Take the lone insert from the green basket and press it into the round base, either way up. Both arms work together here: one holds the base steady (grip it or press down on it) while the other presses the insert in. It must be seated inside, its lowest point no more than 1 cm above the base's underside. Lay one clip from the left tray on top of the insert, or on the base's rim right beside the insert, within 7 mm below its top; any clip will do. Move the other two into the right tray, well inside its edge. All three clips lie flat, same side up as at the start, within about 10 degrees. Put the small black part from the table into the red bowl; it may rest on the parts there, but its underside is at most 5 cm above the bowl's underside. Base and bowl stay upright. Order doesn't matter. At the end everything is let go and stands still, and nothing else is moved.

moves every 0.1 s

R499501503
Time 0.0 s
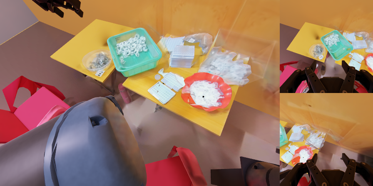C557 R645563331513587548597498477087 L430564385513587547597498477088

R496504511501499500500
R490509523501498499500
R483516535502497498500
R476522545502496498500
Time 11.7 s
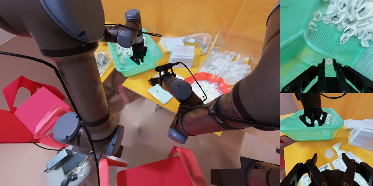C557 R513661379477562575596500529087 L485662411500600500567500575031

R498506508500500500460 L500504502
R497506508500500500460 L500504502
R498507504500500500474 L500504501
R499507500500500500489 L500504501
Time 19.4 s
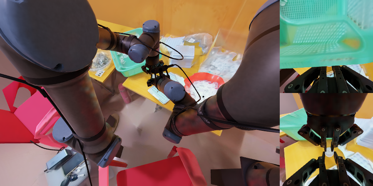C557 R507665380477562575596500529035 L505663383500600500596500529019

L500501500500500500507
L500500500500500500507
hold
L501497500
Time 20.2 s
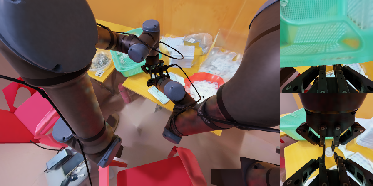C557 R507665380477562575596500529035 L505662383500600500596500529026

hold
hold
L501499500500500500486
L501500499500500500486
L501500497500500500487
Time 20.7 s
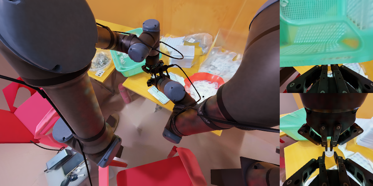C557 R507665380477562575596500529035 L505662383500600500596500529012

L501501497
L501501497
hold
L500502498
L500503499
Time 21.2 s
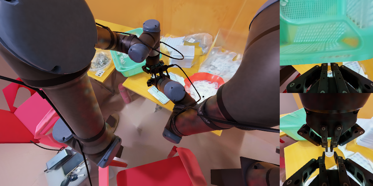C557 R507665380477562575596500529035 L506662382500600500596500529013

L500503499
L500504499
L500503499
L500504499
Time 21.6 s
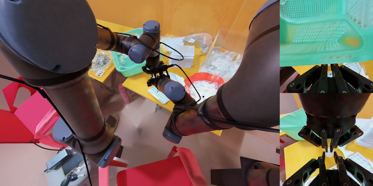C557 R507665380477562575596500529035 L506663382500600500596500529013

L500503499
L500503499
L500502499
L500502499
L500502499
L499502499
L499502499
L500502499
L500502499
L499502499
L499502499
L499502499
L500502499
L500502499
L499502499
L499502499
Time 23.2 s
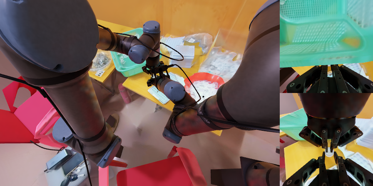C557 R507665380477562575596500529035 L506663382500600500596500529013

R500501499500500500515 L499498499
R500501499500500500515 L499495499
R500500499500500500515 L499490499
R500499499500500499512 L500488500
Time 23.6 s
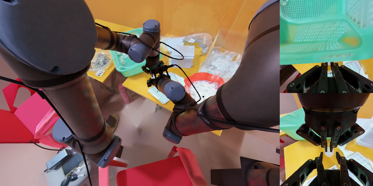C557 R507666380477562575596500529050 L506661382500600500596500529013

L500489500
R499492500 L500488500
R499486500 L500486501
R499481500 L501483501
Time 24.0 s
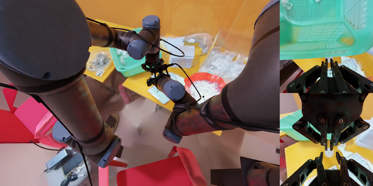C557 R507663380477562575596499529050 L506657382500600500596500529013

R500486500 L501488501
R499488500500500501475 L500487501500500500538
R500488500500500501475 L500486500500500500538
R499485500500500501475 L500482500501500500537
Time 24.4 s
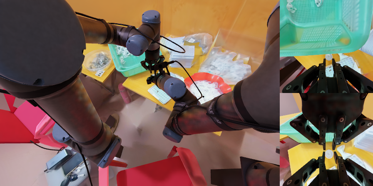C557 R507659379477562575596500529030 L506652382500600500596500529032

R500489500500500500490 L500488500501500500525
R499494500 L500494501500500500513
R499497500
R499498500
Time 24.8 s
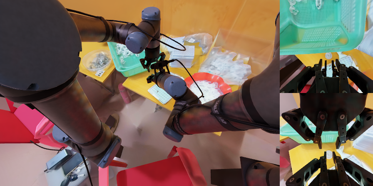C557 R507657379477562575596500529025 L506649382500600500596500529051

R499497500
R499498500
R499498500
hold
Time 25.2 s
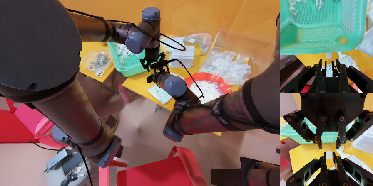C557 R507657379477562575596500529025 L506649382500600500596500529051

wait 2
L493494500
L475477499
L451456496
L431440489
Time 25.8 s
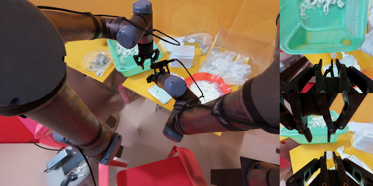C557 R507657379477562575596500529025 L495640381500600499596500529051

L421435478
L421438468
L430449461
L446463463
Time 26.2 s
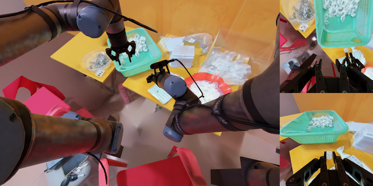C557 R507657379477562575596500529025 L468619370500600500596500529051

L466478473
L485491487
L497499496
hold
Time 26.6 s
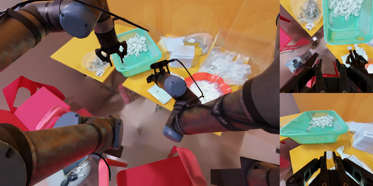C557 R507657379477562575596500529025 L462615365500600500596500529051

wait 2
R499500500500499499500
R497502499498496497500
R495504496494493493500
R493506493491489489500
R493506489488486487500
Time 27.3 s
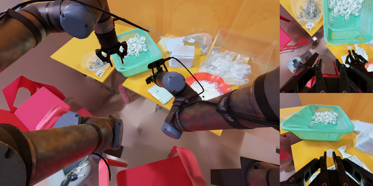C557 R505658377476570568592493539025 L462615365500600500596500529051

R494506485486483486500
R496503481484481486500
R499501476483480486500
R503497473483480487500
